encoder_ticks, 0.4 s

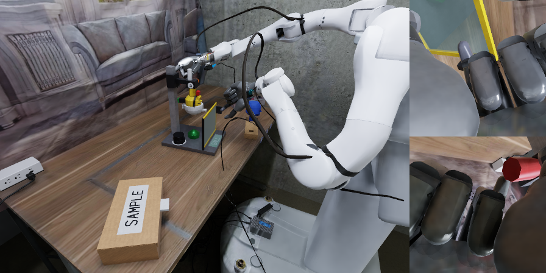R joints 33 -30 -122 -51 51 33 11, 705 4 256, -14 70 -70, -98 -20 0, 37, tips -45 -137 236, -42 -187 236, -13 -141 136, 7 -140 130, 21 -146 122. L joints 55 29 33 -142 108 -34 -50, 455 39 166, 64 48 -60, 68 -71 15, 47, tips -65 142 221, -64 199 221, -25 149 130, -6 151 126, 10 156 118. Camera 98 807 546, 44 -74 -51, -86 -51 0
2421,1707,660,1463,2631,2420,2177,37,-45,-137,236,-42,-187,236,-13,-141,136,7,-140,130,21,-146,122,2668,2378,2421,437,3277,1657,1474,47,-65,142,221,-64,199,221,-25,149,130,-6,151,126,10,156,118

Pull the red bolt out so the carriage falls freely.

2421,1706,659,1457,2629,2416,2171,40,-45,-137,236,-42,-186,236,-13,-140,136,7,-140,130,21,-146,122,2668,2377,2422,437,3275,1657,1474,50,-65,142,221,-64,199,221,-25,149,130,-6,151,126,10,156,118
